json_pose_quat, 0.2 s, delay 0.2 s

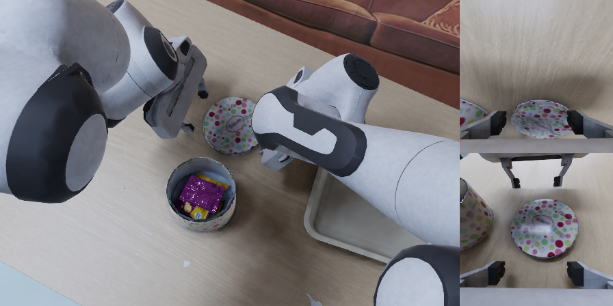R 604 90 45, -9 41 -91, 99 14 -4, 78. L 582 256 45, 6 -50 -86, 99 14 -2, 78. Camera 173 -25 873, 38 19 -90, 44 -90 0
{"right": {"position": [0.604, 0.090, 0.045], "rotation": [0.176, -0.645, -0.733, -0.128], "gripper": 0.078}, "left": {"position": [0.582, 0.256, 0.045], "rotation": [0.192, 0.631, 0.731, -0.176], "gripper": 0.078}}

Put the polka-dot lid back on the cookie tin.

{"right": {"position": [0.615, 0.092, 0.043], "rotation": [0.172, -0.640, -0.734, -0.149]}, "left": {"position": [0.591, 0.258, 0.042], "rotation": [0.203, 0.629, 0.729, -0.177], "gripper": 0.077}}
